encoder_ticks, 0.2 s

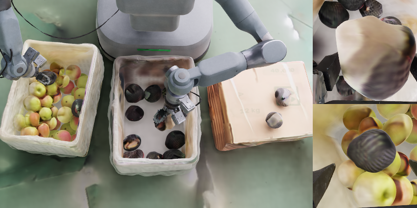R joints 68 17 -159 92 -26 40 -25, 186 -514 214, -25 12 -96, 57 82 -5, 101. L joints 3 -50 47 -110 -152 -17 -76, 432 45 324, 22 -18 -96, 60 -75 28, 77. Camera 933 -4 1924, -34 1 -94, -2 100 2
2818,2247,241,3096,1750,2506,1759,101,2076,1476,2578,791,324,1857,1178,77

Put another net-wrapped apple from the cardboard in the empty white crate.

2818,2247,241,3096,1750,2506,1759,101,2094,1444,2593,842,331,1840,1184,66
